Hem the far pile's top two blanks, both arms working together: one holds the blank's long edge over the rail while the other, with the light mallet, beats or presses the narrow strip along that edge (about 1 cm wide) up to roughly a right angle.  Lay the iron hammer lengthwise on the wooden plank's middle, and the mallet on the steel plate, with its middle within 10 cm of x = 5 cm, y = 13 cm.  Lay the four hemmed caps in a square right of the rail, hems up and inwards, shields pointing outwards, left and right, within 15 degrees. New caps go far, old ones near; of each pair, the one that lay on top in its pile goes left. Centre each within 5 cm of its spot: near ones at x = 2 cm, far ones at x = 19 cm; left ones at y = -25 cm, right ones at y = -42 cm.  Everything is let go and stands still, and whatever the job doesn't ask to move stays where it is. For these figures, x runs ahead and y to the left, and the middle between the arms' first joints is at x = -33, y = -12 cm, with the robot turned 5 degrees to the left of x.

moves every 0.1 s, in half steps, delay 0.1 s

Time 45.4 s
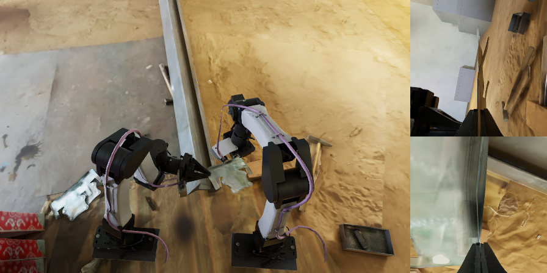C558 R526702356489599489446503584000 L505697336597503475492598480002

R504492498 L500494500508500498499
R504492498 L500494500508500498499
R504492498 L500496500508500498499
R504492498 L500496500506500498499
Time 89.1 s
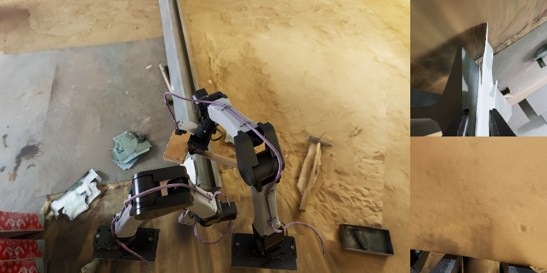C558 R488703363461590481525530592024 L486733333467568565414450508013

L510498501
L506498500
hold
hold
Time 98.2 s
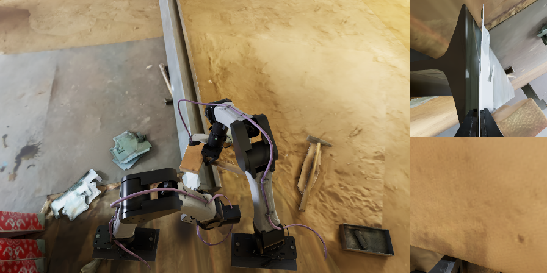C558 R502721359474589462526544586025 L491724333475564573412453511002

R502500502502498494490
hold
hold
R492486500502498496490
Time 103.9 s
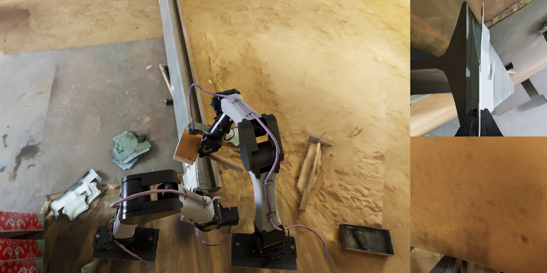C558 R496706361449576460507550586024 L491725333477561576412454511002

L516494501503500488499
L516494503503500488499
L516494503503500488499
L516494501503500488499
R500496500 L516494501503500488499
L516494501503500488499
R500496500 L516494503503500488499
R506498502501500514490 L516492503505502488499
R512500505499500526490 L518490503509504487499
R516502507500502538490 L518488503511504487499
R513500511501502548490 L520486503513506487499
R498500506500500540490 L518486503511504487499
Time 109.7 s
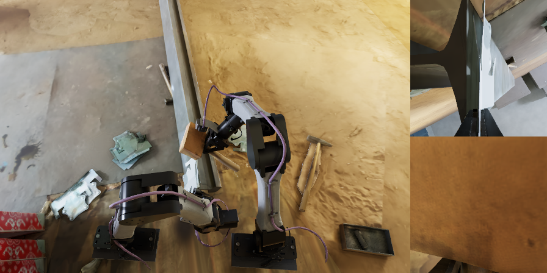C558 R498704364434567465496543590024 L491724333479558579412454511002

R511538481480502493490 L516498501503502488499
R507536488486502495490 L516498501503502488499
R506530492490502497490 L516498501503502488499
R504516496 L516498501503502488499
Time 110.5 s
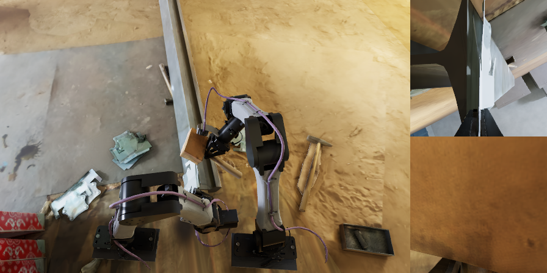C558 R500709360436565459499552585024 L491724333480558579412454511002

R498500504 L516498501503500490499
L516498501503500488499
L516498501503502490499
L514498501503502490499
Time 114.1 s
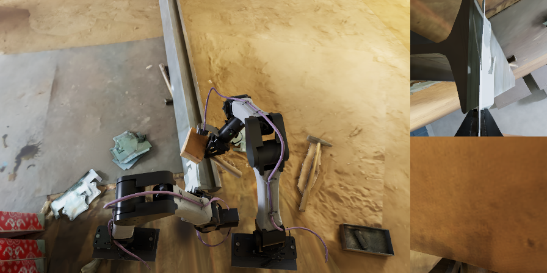C558 R500709361436565460499551586024 L492722333481559578411457511002

L496492500
L500494502
L504496502504500498499
L506500502
L510502503506500496499
L510502503506500496499
L512504503506500496499
L512504503506500496499
L512504503506500496499
L512504503506500496499
L512504503506500496499
L512502503
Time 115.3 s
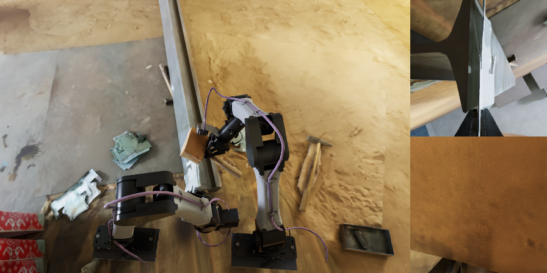C558 R500709361436565460499551586024 L492722333481559579411457511002

L512502503
L512502503
L512502503
L512502503
L512502503
L512502503
L512502503
L512502503
R500498500502498498490 L512502503
R500498502504498498490 L512502503
L512502503
L510502503
R514636505 L512502503
R524774507 L512502503
R524760505 L510502503
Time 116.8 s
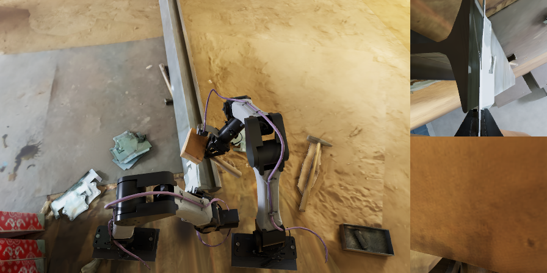C558 R500715361435565460498550586024 L492722333481558579411456511002

R518682507506498496490 L510502503
R500500500500500500490 L500500500500500500499
R500500500500500500490
hold
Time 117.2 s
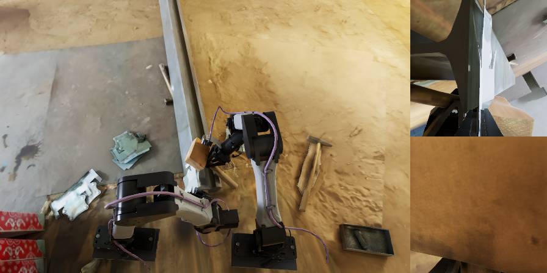C558 R501730361428556460499557582024 L492722333481558579411456511002

hold
R500484498504496498490
R500464498506496494490
R498416498511490487490
R496370496515486481490
R496370492513486479490
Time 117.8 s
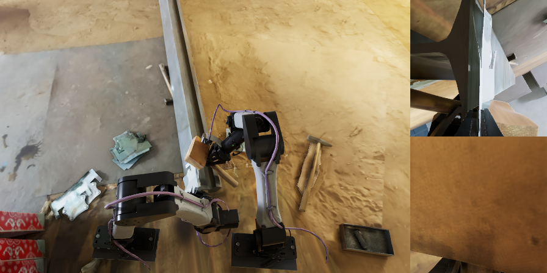C558 R501725362429559461498554584024 L492722333481558579411456511002

R497390490509490479490
R507444484499496482490
R513484481491498482490
R511500487493498486490
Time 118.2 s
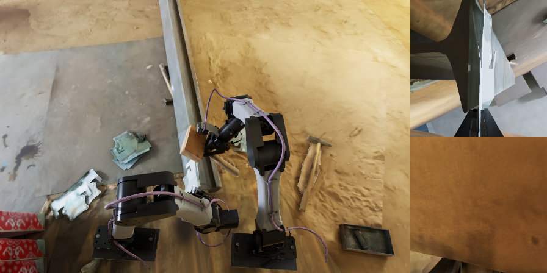C558 R499709362433565463496547588024 L492722333482558579411456511002

R508502492495498488490
R506500496497500490490
R506500496498500492490
R504500498498500494490
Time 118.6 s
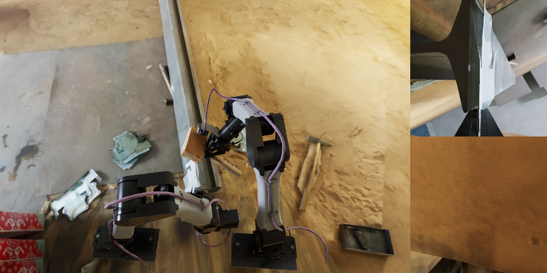C558 R500709361435566461497549587024 L492722333482558579411456511002

hold
hold
hold
hold
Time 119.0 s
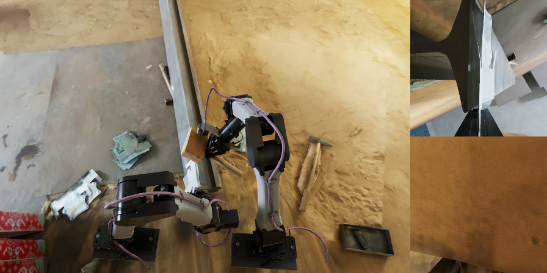C558 R500709361437567461498550587024 L492722333482558579411456511002

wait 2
R516492499
R532486496
R576466490
R613450488
R647436480 L498492500
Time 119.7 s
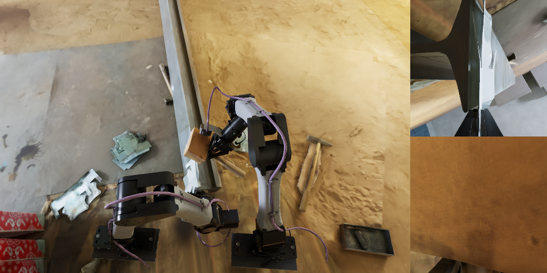C558 R505707361437567460499551586024 L492722333482558579411456511002

R659434471502498500490 L498482500
R642444464493518490490 L492450500
R624450453481540483490 L488416501
R609454440467560478490 L474372501
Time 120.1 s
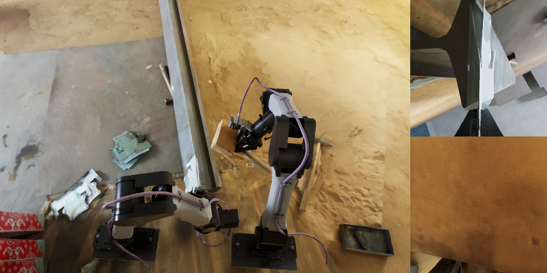C558 R530700364435571473510543590024 L493719333483558580410458511002

R603460438459572476490 L456348502498498508499
R603472448459580476490 L434340502499498516499
R606482458461582476490 L410344503497494526499
R608490464463584474490 L412380511493490524499
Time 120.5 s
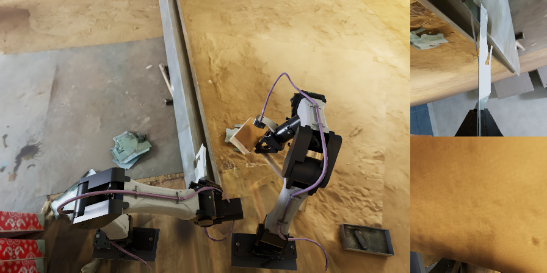C558 R548693358436576489546549574024 L499693333496558581404474514002

R610492470466586472490 L425410520491484521499
R611494474468586472490 L478464537487476489499
R615496480472586469490 L523506553484468459499
R619498483474586469490 L562528565482466437499
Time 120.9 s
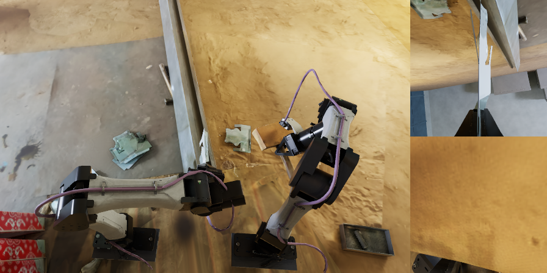C558 R565689353445583503578550538024 L501675337501558582401488510002

R624496489476586467490 L592534571482468423499
R626492495478584465490 L607522582483470413499
R628488497482582463490 L611510590483474405499
R606490500486566467490 L608504602485476405499
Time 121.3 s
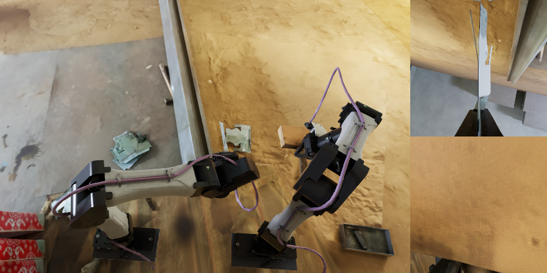C558 R581687350459590511591542495024 L519674348516557581405530498002

R586494499490552470490 L608504610485480405499
R558498505495532478490 L607518618483484407499
R542500508499518482490 L603530622481488409499
R535500510503510484490 L591564623475494419499
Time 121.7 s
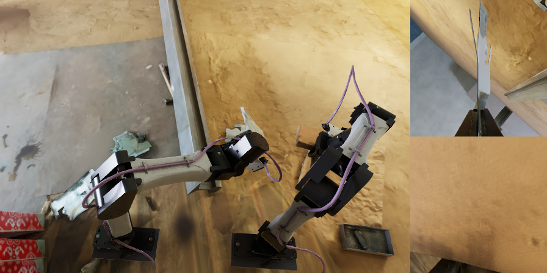C558 R590686349469594512589533470024 L538672364535545582431571490002

R531500510505506486490 L581590620470498428499
R531502510505504486490 L562624605465502442499
R531502510505502486490 L549646593461504454499
R527500511505502488490 L538664578458504464499
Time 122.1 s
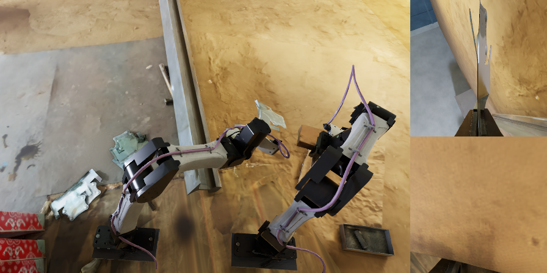C558 R591686349471595512589531467024 L552683382546537580459589483002

R521500509505500490490 L532674568456504470499
R512498505504500494490 L527660557465504480499
R508498504 L525644549471502486499
L527632545479500491499
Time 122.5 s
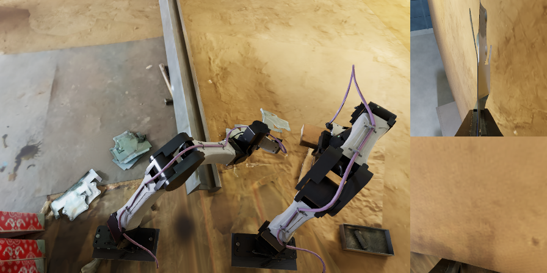C558 R594686350476596514590528468024 L561704392553539575470592474002

L529628546482500493499
L525636547482498497499
L518646543480498501499
L500636532478498505499
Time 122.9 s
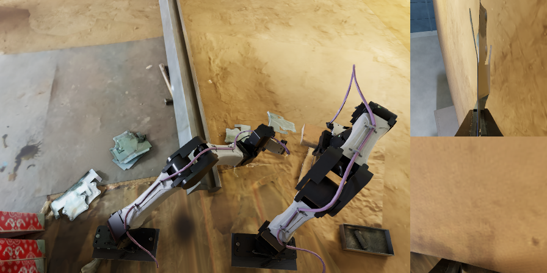C558 R594686350476596514591527467024 L571717398556535575476594475002

L483624519476498507499
L471610512476498509499
L469602512476498509499
L469594512476498509499
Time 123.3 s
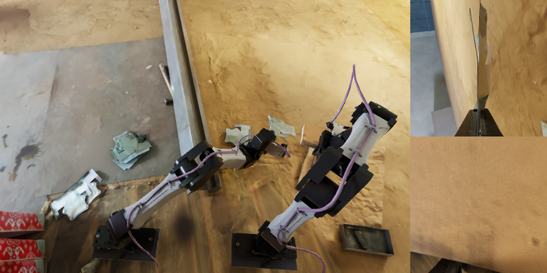C558 R594686350476596514591527467024 L573727400556535575476593474002

L466590510476498509499
L464582508476498509499
L464578508476498509499
L464578506476498509514
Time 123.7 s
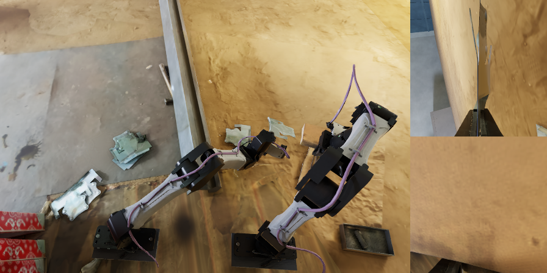C558 R594686350476596514591527467024 L574730400556536575475593474002

L462582506476498509506
L460596502475498511511
L458608498475498513505
L456622496473500516517
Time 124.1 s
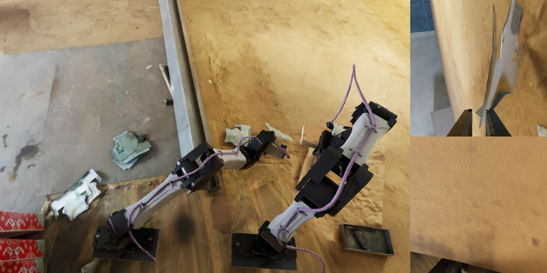C558 R594686350476596514591527467024 L574730400556535575476593474012

L452630495471498518512
L450632493471498518519
L451628491471498518513
L449624491471498518517
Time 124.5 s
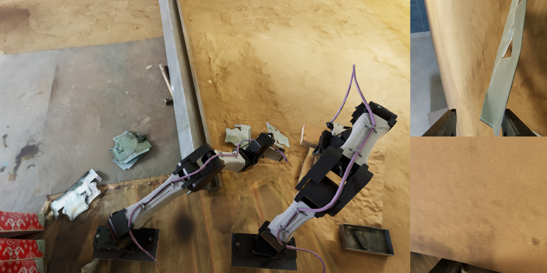C558 R594686350476596514591527468024 L573737399555538574473592472034

L449624491471498518511
L450616493471498518510
L450610495473498516505
L452598497473498514500
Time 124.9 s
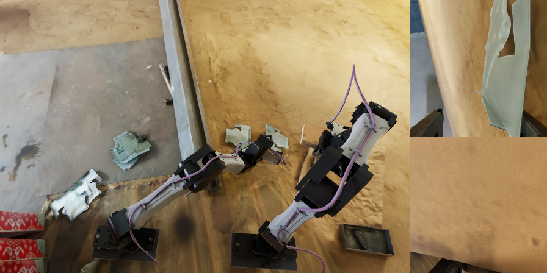C558 R594686350476596514591527468024 L571742398554541573470591471051

L454590497475498513500
L456586496475498513500
L456586496475498513500
L454586499475498513500
L454586499475498513500
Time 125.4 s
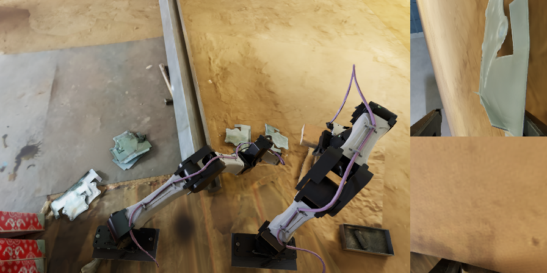C558 R594686350476596514591527468024 L571743398554542573470591470052

L460582492477498513500
L462570494481498513500
L470550498485498511500
L484526499492498506500
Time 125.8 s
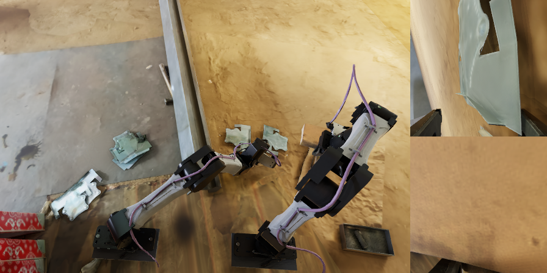C558 R594686350476596514591527468024 L567752397552550569467587463052

L496506498
hold
hold
hold
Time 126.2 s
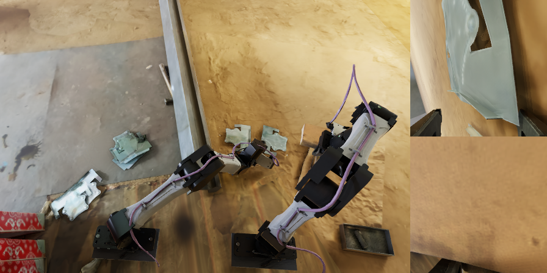C558 R594686350476596514591527468024 L566754397551552568466585460052

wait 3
L496492494500500502500
L491488490498500504500
L481474477496502506500
L472460465493502510500
L470426462496502508500
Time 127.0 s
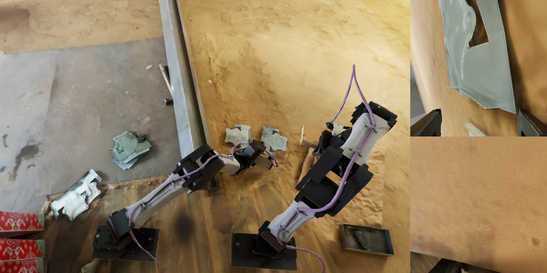C558 R594686350476596514591527468024 L563754395550554568465584459052

L478394461
L488356467506500492500
L499326476511500483500
L478326503509486477500
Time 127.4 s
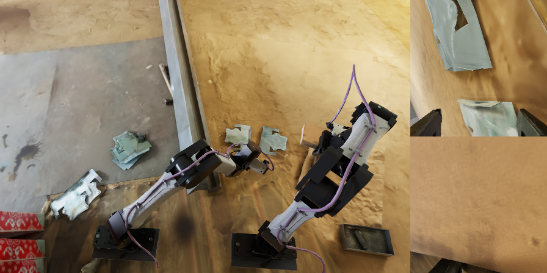C558 R594686350476596514591527468024 L556746387547561564458579456052

L451344527503472474500
L411380555490454470500
L376408577480440469500
L351424590476430469500
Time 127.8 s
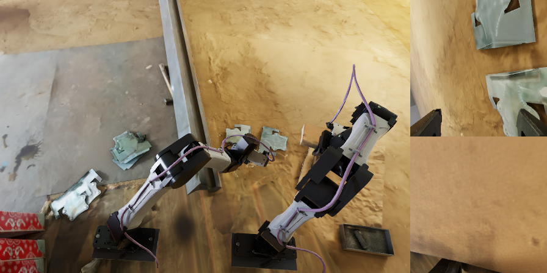C558 R594686350476596514591527468024 L548728388545557568472582450052

L343428589474426467500
R491498515504498498490 L346426569476428465500
R482494529506494496490 L347428553480428463500
R458488568512486491490 L342430543482428463500
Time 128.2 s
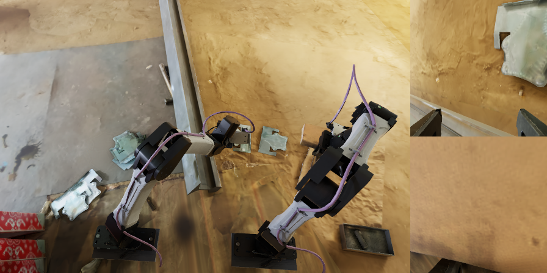C558 R594686350476596514591527468024 L523721401527563573503575434052

R438482604517478487490 L338434541482428463500
R419476629523474483490 L335438531484426463500
R413478635525476483490 L333440523486426463500
R405484631525480487490 L332446509488424463500
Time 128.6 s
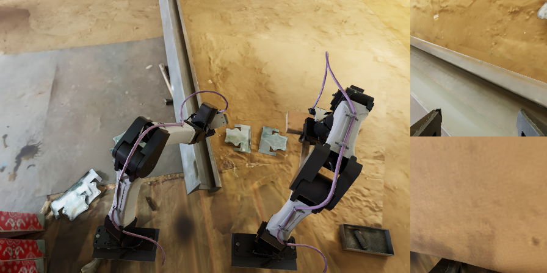C558 R582682364479596518596524485024 L497715407510569572540564434052

R401488628523482489490 L332450503492424462500
R394490618524484491490 L331454495492424462500
R388488614526486493490 L331456493494424464500
R382488607526488493490 L335460483496422464485
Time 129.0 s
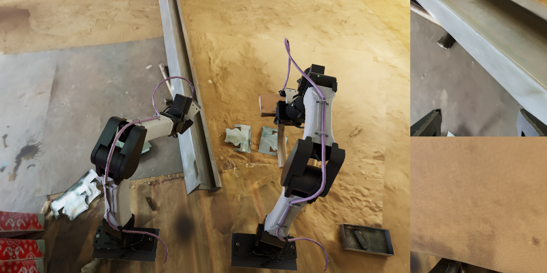C558 R561680381478595523598522503024 L469711408493574567572550452052

R378486603528488494490 L338466473498422464485
R371492597526490497490 L340472463500422464478
R367496592526490499490 L340474463500422464486
R362502584524492501490 L343478457504420466490
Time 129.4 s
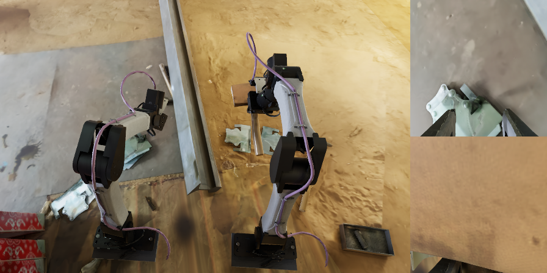C558 R538678392474593528596521517024 L442709405479579558592536485028

R358504580524492503490 L347482450506420466500
R356510570520494503490 L352490440506420468500
R353516566520496505490 L352492436508418467500
R353526558518498505490 L356496432510414469500
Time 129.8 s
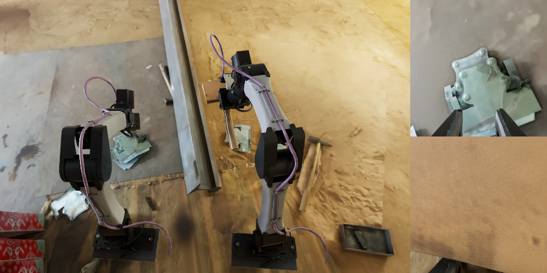C558 R514681397469591528593523528024 L415710396468583546594521527023

R351534552516500505490 L360500428512412469500
R354546544512502505490 L365506419512410471500
R354554538510502505490 L369512415515408473500
R361566530508504506490 L375522409513406475500
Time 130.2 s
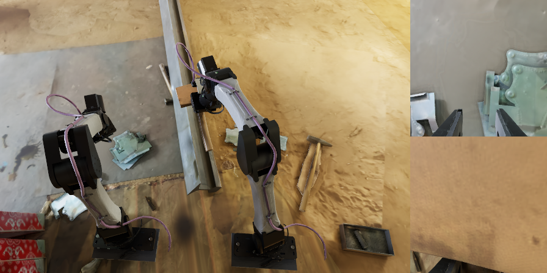C558 R489690399466591524591525534024 L390713384462587532573507568023

R365574524508506504490 L381534404513404475500
R371582515506506504490 L390548396513400475500
R372588511504508504490 L394554390513396475500
R380596503504508502490 L404554387515390479500
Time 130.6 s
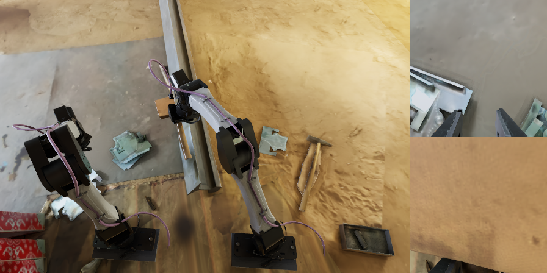C558 R469704395465592517589527536024 L370719368460590516529496596023

R388602496504510500490 L409558383515388481500
R397608492502510498490 L422556386515386485500
R403612491502510498490 L430554386515386487500
R426606510508510502490 L445538415512406493500
